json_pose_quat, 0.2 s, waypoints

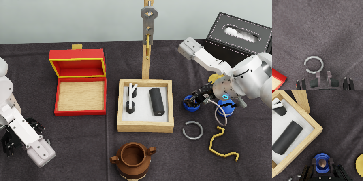R 605 -140 33, 35 36 -86, 72 -70 0, 29. L 454 290 51, -2 -2 -100, -71 71 0, 17. Camera 89 13 838, 56 0 -83, 1 -100 0
{"right": {"position": [0.605, -0.140, 0.033], "rotation": [0.103, -0.890, -0.374, -0.239], "gripper": 0.029}, "left": {"position": [0.454, 0.290, 0.051], "rotation": [0.015, 0.384, -0.923, 0.006], "gripper": 0.017}}

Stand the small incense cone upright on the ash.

{"right": {"position": [0.606, -0.141, 0.033], "gripper": 0.023}}
